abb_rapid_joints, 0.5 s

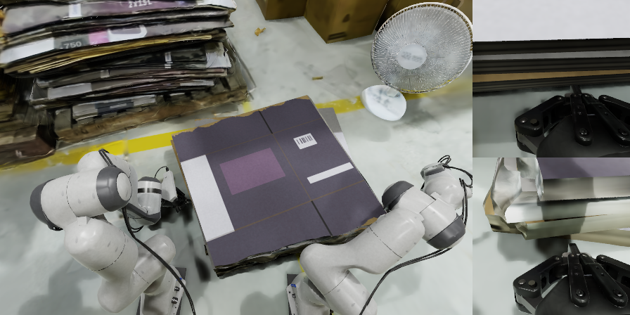R joints -49 51 -10 -83 27 87 8, 369 -678 29, -6 75 -65, 98 17 10, 1. L joints 52 13 -40 -158 -81 144 -23, 359 246 31, 21 -67 -71, -94 -35 4, 0. Camera -96 4 1191, 53 2 -85, 5 -100 1
T_ROB_R: MoveAbsJ [-48.6,51.3,-9.9,-83.0,27.2,87.1,7.6], vmax, fine, tool0;
T_ROB_R: g_MoveTo 0.7;
T_ROB_L: MoveAbsJ [51.5,12.7,-40.1,-157.7,-81.0,144.0,-23.3], vmax, fine, tool0;
T_ROB_L: g_MoveTo 0.0;

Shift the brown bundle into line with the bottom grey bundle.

T_ROB_R: MoveAbsJ [-48.4,50.9,-9.8,-83.7,27.2,87.4,7.7], vmax, fine, tool0;
T_ROB_R: g_MoveTo 0.4;
T_ROB_L: MoveAbsJ [52.4,17.0,-35.6,-150.4,-76.3,145.2,-27.3], vmax, fine, tool0;
